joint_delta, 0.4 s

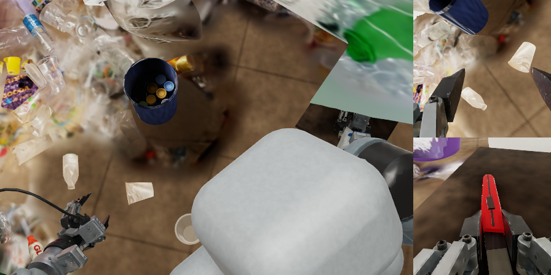R joints -108 71 34 92 43 25 35, 187 -555 150, 56 -71 -42, -79 -61 -1, 21. L joints 0 -13 81 -111 -11 -6 7, 364 161 273, 38 -65 -66, -87 -1 -49, 70. Camera 23 107 1484, 24 -20 -95, -64 -77 0

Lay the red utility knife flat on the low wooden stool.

R501500500497500503499489 L500500500500500500500501
